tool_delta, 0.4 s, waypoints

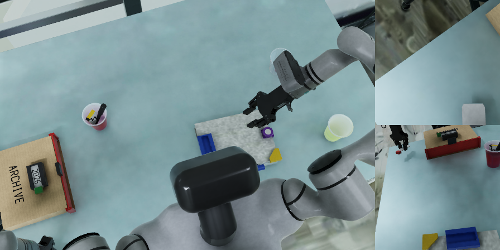R 170 999 405, -64 73 -25, -19 16 97, 37. L -376 1149 62, 5 100 2, 29 -3 96, 25. Camera 1194, 0 93 36, 100 0 0

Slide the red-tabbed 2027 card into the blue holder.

R538482561526532560499 L441590473468469528475
